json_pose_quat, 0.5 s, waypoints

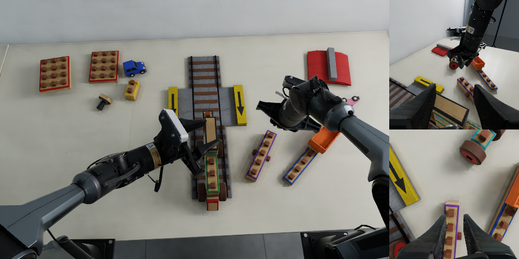R 332 -216 105, 21 -4 -98, -43 -90 -6, 25. L 261 -2 210, 46 -85 -25, -88 -47 -1, 55. Camera -25 34 827, 43 -1 -90, -3 -100 0
{"right": {"position": [0.332, -0.216, 0.105], "rotation": [0.005, -0.969, 0.225, -0.105], "gripper": 0.025}, "left": {"position": [0.261, -0.002, 0.210], "rotation": [0.309, 0.678, -0.409, 0.527], "gripper": 0.055}}

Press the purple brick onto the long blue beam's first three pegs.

{"right": {"position": [0.300, -0.186, 0.078], "rotation": [0.000, -0.967, 0.254, 0.003], "gripper": 0.026}, "left": {"gripper": 0.056}}
